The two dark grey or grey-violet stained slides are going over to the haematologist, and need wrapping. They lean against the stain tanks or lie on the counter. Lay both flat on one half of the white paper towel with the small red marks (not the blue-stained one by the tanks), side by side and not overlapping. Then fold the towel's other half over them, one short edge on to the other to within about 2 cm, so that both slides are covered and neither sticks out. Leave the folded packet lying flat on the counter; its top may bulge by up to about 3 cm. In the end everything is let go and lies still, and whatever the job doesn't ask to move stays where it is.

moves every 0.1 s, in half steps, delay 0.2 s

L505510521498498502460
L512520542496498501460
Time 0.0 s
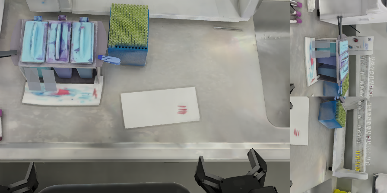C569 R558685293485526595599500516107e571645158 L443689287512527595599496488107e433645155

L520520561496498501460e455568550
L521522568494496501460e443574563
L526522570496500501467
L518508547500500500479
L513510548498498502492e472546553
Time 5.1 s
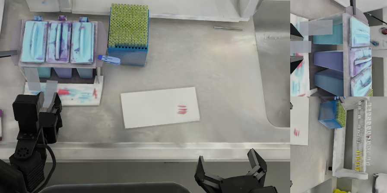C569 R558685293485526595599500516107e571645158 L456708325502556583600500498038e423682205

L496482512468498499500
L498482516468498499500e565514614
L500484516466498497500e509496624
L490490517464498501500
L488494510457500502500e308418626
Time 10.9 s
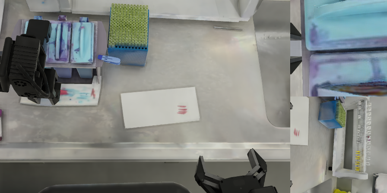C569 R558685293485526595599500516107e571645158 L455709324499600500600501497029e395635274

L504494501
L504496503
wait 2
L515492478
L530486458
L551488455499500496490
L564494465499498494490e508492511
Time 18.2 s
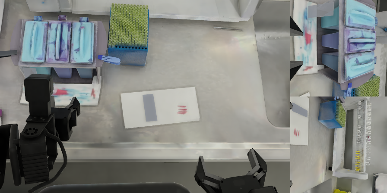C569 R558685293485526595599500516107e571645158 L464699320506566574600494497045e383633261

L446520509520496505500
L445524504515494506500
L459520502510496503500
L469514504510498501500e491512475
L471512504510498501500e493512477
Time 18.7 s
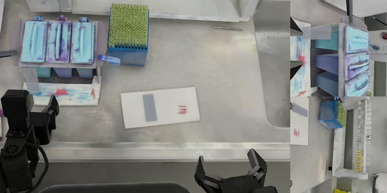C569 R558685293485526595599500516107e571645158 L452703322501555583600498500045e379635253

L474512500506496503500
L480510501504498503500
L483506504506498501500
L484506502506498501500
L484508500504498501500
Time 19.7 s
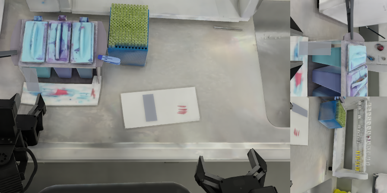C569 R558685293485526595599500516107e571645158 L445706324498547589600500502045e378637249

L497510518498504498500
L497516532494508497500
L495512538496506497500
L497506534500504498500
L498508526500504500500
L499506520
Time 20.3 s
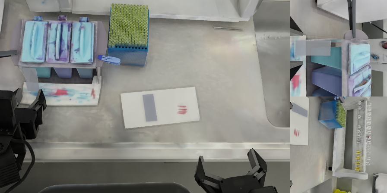C569 R558685293485526595599500516107e571645158 L444709329503549587600498497045e378636250

L499504518498502500500
L500506516
L498500512
L501502510
L502504514
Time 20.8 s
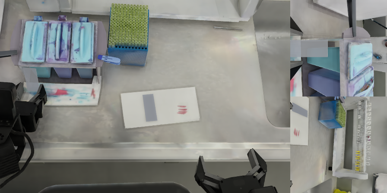C569 R558685293485526595599500516107e571645158 L444711333505550586600498495045e379637252

L502504512
L501500506
hold
L500498502500500498476
L500498502500500498476
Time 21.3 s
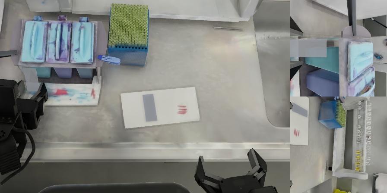C569 R558685293485526595599500516107e571645158 L444712334505550586600498495045e380637253

L498500502500500500483
L498500502500500500492
L498500502500500500492
L500500502500500500492
L500498502
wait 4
L501486480
L502474458
L517468448492500497490
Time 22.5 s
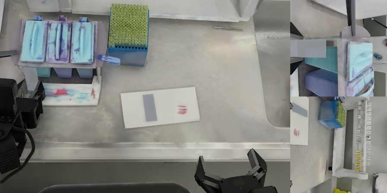C569 R558685293485526595599500516107e571645158 L445710334506550586600497495031e379636252

L532468448484502496490
L554466463477504491490
L564470477473504490490
L554472489481504491490
L558474490481506491490
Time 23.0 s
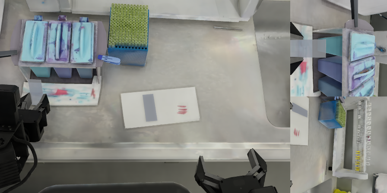C569 R558685293485526595599500516107e571645158 L453704322509564577600492495031e377632250

L563480483473506490490
L558476490481506491490e513504524
L558478492481504491490e516508527
L565488481471504490490
L556488490479506491490
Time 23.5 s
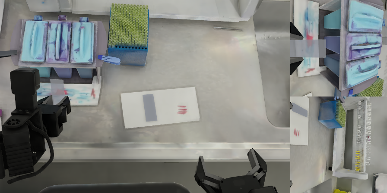C569 R558685293485526595599500516107e571645158 L466700319517577562598483495031e381631258

L555488500481502493490
L564496493473500494490
L559492496480502495490
L558498502482500499490
L565510499474498500490
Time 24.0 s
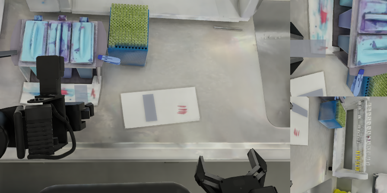C569 R558685293485526595599500516107e571645158 L481698316524587543597475497031e388632268

L566506501478500499490e558524547
L564510505478498501490e563526543
L571520500472496500490
L568518502476498501490
L558518502478498501490
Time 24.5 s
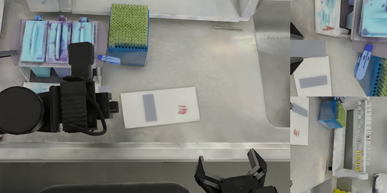C569 R558685293485526595599500516107e571645158 L494701316522594525597476505031e400635278

L552520503478498501490
L546520502480498501490
L536516501484498502490
L522520499492498501490
L512522500
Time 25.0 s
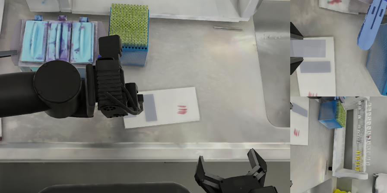C569 R558685293485526595599500516107e571645158 L508705317521597506597478512031e415638286

L507524497
L507520497498500502490e511496506
L507520497e511496506
L506516501
L504516501
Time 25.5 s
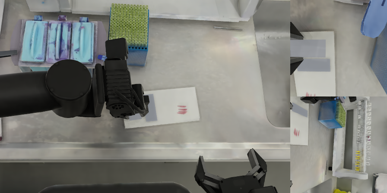C569 R558685293485526595599500516107e571645158 L511710317521598503597479513031e419639287

L504514499498500500490
L503510496
L501506496
L501504496
L501504496
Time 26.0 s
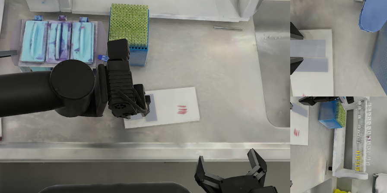C569 R558685293485526595599500516107e571645158 L511711317521598503597479514031e420639288

L501504496
hold
hold
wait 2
R498510514486500498460 L502504500
R496518528472500496460 L502508500
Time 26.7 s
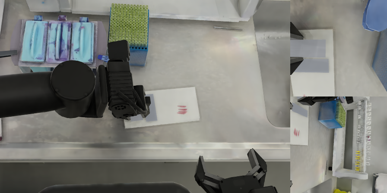C569 R558685293485526595599500516107e572646159 L511712317521598503597479513031e420640288

R492506539471500494460e561558551 L502506500500498500514
R492504541469500494460e568578576 L500504500500498500507
R490504543469496494463
R493500548473498494475
R497498552475500494489 L492476501
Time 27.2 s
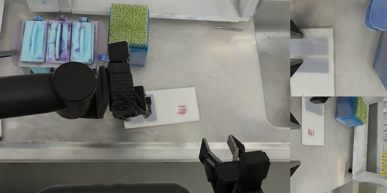C569 R556693297487553583599501515048e580657170 L512713316521598502597479514038e420640287

R496496556475502494500e479612691 L486454500
R496492556478502495500e544560688 L464446501504500499500
R505504547473502492500e591518670 L446450498508500499500
R511506540471500492500e612492653 L442462498508498499500
R514506540467500491500e630468650 L440468498510498499500
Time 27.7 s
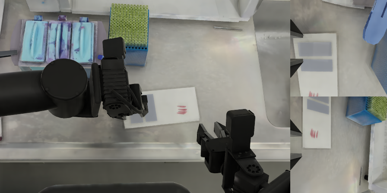C569 R553696306489572568599502514030e582678204 L506705315522598504597478513038e413637286

R516510541463500491500e633448646 L432474494510500497500
R519516537461502490500e620436634 L428476494510500497500
R517520535465502489500e589436614 L426476494510498499500
R506516529473498490500 L426474494510498499500
R498514526477498495500 L426474494510498497500
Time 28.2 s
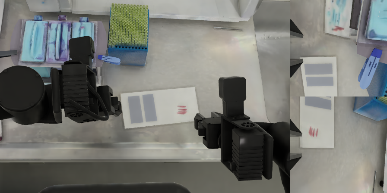C569 R553699312492586550599502513030e601672228 L492699313523597511596476512038e399633278

R498512528477500495500e533446579 L426474496510498497500
R500512528477500495500e533438579 L426476494510498497500
R502510529479500493500 L426476494510498497500
R500510528478500495500 L426476494510498499500
R500510526480500495500 L434476495510498499500
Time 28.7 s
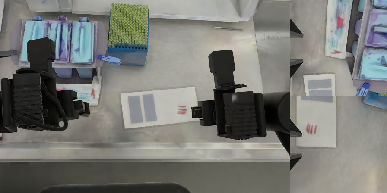C569 R552703318495596526599501514030e610659250 L473693310526595520596472510038e383626263

R503508525484500496500e500458557 L444480496508498499500
R501506520486500496500e498464546 L454484498506498499500
R504502515492500497500 L470488500
R502502514492502497500 L478490501504500501500
R497506510488500498500 L480490499e490500474
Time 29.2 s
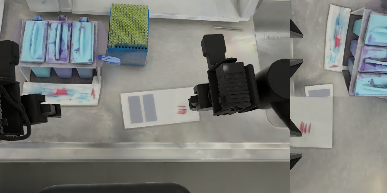C569 R552705323498599513599500513030e610651263 L460690309526593526595471509038e375622251

R496506512488500498500e495468536 L478490499504500501500e490500474
R498504512492500497500e499464532 L480496497
R504500513493500495500 L482496497502500498500
R503502510492500497500 L484494500
R499504510492500499500 L482494499
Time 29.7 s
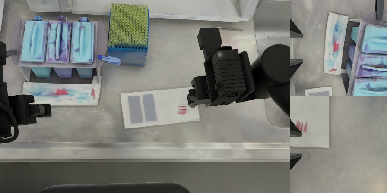C569 R552707325500600504599500513030e608646269 L456688309527592528595470508038e373621246

R497504508494500499500e497472524 L486494498502498500500
R497500506e502472516 L492496501
R507496507
R504498503
hold
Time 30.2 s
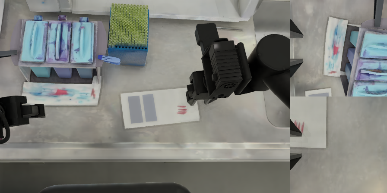C569 R551707326500600500599500513030e607643273 L454687308527592528595470508038e372620243

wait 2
R502514500
R502524500
R500528498
R496524497e501484508
R496520497e505476511
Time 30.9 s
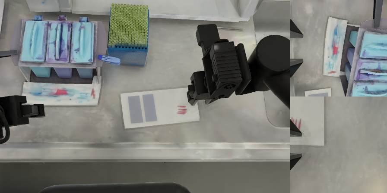C569 R552710327501600500599499513030e606643273 L454687308527592529595470508038e372620243

R506512503
R502512502
R500510500
R498510500
R496512499e499488508
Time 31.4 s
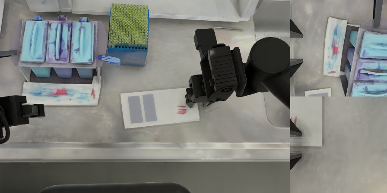C569 R552714327501600500599499513030e607640274 L454687308527592529595470508038e372620243

R496510497498500502470e501488508
R502502502500498498470
R504502501500500498481
R502502498500500500492
R500502498500500500492
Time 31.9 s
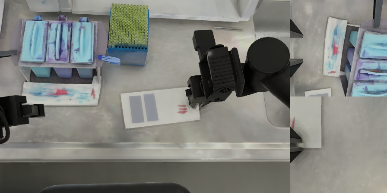C569 R551716327500600499599500513009e606639275 L454687308527592529595470508038e372620243

R502502498500500500492
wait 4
R494476499501500496492
R486450498501500490492
R460422498504498488492
R440412498504498486492e481458538
R426430496504498488492e469452546
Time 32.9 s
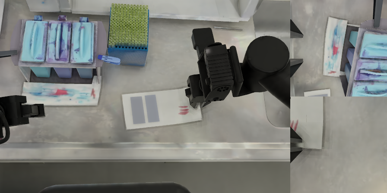C569 R551710325506600499599494512009e606637276 L454687308527592529595470508038e372620243

R432448498504496488492
R436460497503496490492
R432472496503498490492
R428482496504498488492
R426486492504496488492e433454545
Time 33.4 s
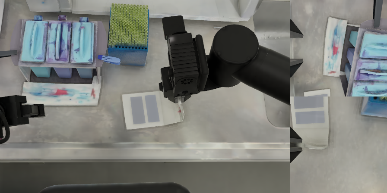C569 R535697324515599501598485512009e598628286 L454687308527592529595470508038e372620243

R428496492503496490492
R428506494503498490492
R430516492501500490492e419484531
R436526493502498488492e415486526
R446532496502498488492
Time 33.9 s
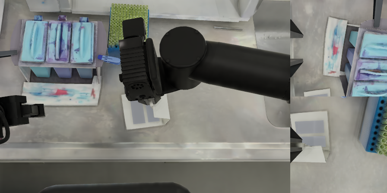C569 R516698321525597502596475512009e581622295 L454687308527592529595470508038e372620243

R454534496501498490492
R466528495501500492492e444494508
R478526497501500494492e454490508
R488520502503500494492
R490518503501500494492
